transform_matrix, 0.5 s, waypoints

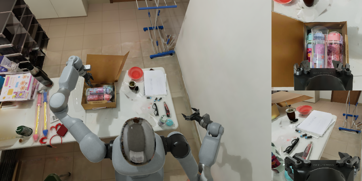R 297 -448 194, 72 33 -61, 42 -91 -1, 102. L 608 355 258, -1 -18 -98, -100 2 0, 73. Camera -85 7 1404, 45 -3 -89, -8 -100 -1
right matrix: 0.554 0.417 0.721 0.297 0.248 -0.909 0.335 -0.448 0.795 -0.006 -0.607 0.194; gripper: 0.102
left matrix: -0.017 -1.000 -0.007 0.608 -0.984 0.018 -0.178 0.355 0.179 0.004 -0.984 0.258; gripper: 0.073

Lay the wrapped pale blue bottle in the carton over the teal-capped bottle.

left matrix: -0.025 -1.000 -0.006 0.609 -0.984 0.025 -0.178 0.350 0.178 0.001 -0.984 0.258; gripper: 0.072
